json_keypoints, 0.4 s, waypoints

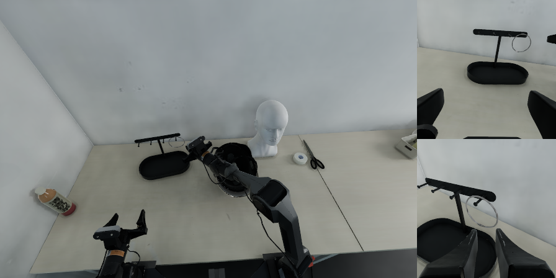R 497 70 211, 76 57 -30, 60 -80 0, 21. L 180 300 191, 97 2 -22, 4 -100 9, 98. Camera -87 -5 885, 68 -2 -73, -6 -100 -2
{"right": {"points": [404.9, 0.9, 246.8, 484.2, 86.1, 211.1, 509.0, 53.1, 211.1]}, "left": {"points": [63.0, 296.9, 217.5, 182.4, 240.6, 195.8, 177.4, 358.5, 185.6]}}

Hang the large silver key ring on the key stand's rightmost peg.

{"done": true}
